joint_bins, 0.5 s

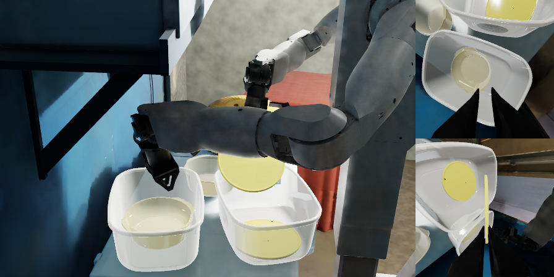R joints -39 -46 69 123 43 26 36, 361 88 283, -3 81 -59, -14 58 80, 6. L joints 54 61 -67 -88 -6 -35 78, 564 332 224, -12 -28 -95, -55 81 -17, 23. Camera 266 1472 916, 15 -89 -43, -99 -16 0

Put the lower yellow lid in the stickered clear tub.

114 166 147 104 116 153 161 0 128 128 128 128 128 128 128 67
